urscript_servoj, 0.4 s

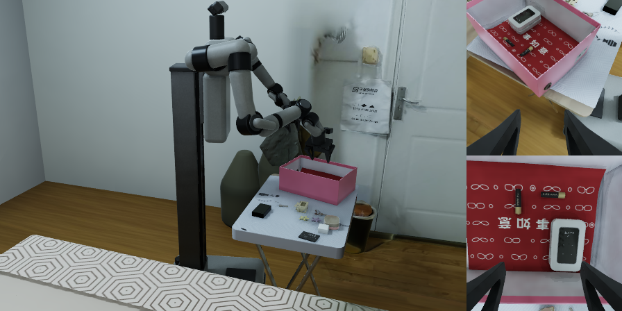R joints -9 15 -45 -108 -39 73 -57, 469 13 161, 15 27 -95, 89 -46 2, 69. L joints 9 96 -26 -108 35 -28 -42, 359 283 207, 22 -75 -62, -96 -28 -1, 39. Torso joints 706. Base. Camera 300 -1828 837, -10 93 -34, 99 11 0
servoj([-0.1647, 0.2618, -0.7876, -1.8855, -0.6825, 1.2771, -0.9946]) # right
rq_move(61) # right
servoj([0.1502, 1.6695, -0.4516, -1.8931, 0.6169, -0.4816, -0.7298]) # left
rq_move(144) # left
set_torso([0.706])
set_base([0.000, 0.000, 0.0000])

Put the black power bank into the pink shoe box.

servoj([-0.1245, 0.4277, -0.8105, -2.0571, -0.6750, 1.3101, -1.0086]) # right
rq_move(56) # right
rq_move(140) # left
set_base([0.000, 0.000, -0.0003])
